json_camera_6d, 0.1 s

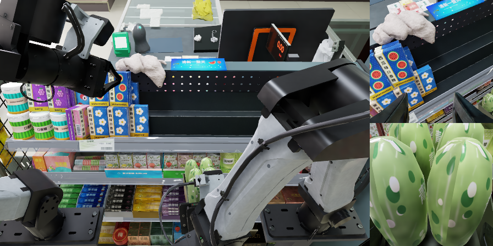R 50 193 614, -8 -7 99, 99 -10 7, 84. L -156 -94 521, 37 -6 93, 88 35 -33, 41. Camera 566, 1 -69 -72
{"right": {"position": [0.050, 0.193, 0.614], "rotation": [-0.094, -0.992, -0.082, 0.992, -0.100, 0.074], "gripper": 0.084}, "left": {"position": [-0.156, -0.094, 0.521], "rotation": [0.303, -0.935, -0.183, 0.879, 0.348, -0.326], "gripper": 0.041}}

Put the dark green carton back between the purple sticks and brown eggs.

{"right": {"position": [0.058, 0.224, 0.639], "rotation": [-0.086, -0.994, -0.074, 0.991, -0.092, 0.092], "gripper": 0.079}, "left": {"position": [-0.156, -0.094, 0.521], "rotation": [0.303, -0.935, -0.183, 0.879, 0.348, -0.326], "gripper": 0.040}}
